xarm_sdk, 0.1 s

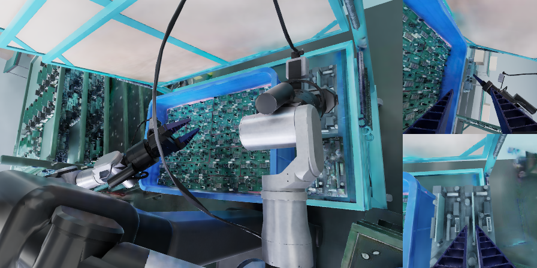R 390 -398 225, 60 4 -80, 5 -100 -2, 16. L 296 -60 307, 64 -71 -31, 21 -23 95, 63. Camera 138 -555 839, 18 64 -75, 14 -77 -62
right.set_servo_cartesian([389.8, -398.1, 225.5, -178.8, -36.9, 2.1])
right.set_gripper_position(131)
left.set_servo_cartesian([296.0, -60.4, 307.2, 108.1, 0.0, 42.0])
left.set_gripper_position(519)

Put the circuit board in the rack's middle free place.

right.set_servo_cartesian([387.2, -401.4, 264.8, -179.4, -37.8, 3.3])
right.set_gripper_position(0)
left.set_servo_cartesian([296.1, -60.4, 307.2, 108.1, -0.1, 42.0])
left.set_gripper_position(523)
